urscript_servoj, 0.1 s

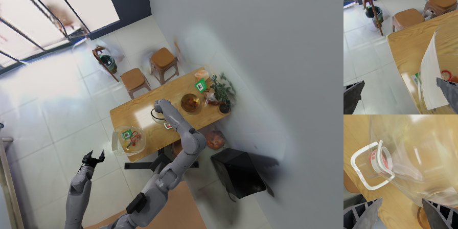R joints 79 -35 -104 -91 48 41 66, 312 -499 302, -10 -10 -99, 66 -75 1, 43. L joints -11 -32 10 -109 -101 44 10, 496 88 335, 51 -45 -73, -68 -73 -3, 81. Camera 157 -367 1402, 12 -13 -98, -73 -68 0
servoj([1.3744, -0.6154, -1.8099, -1.5954, 0.8293, 0.7210, 1.1535]) # right
rq_move(123) # right
servoj([-0.1951, -0.5548, 0.1828, -1.9071, -1.7666, 0.7682, 0.1730]) # left
rq_move(4) # left

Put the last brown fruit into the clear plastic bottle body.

servoj([1.4261, -0.5563, -1.9234, -1.4749, 0.8208, 0.7075, 1.1189]) # right
rq_move(1) # left
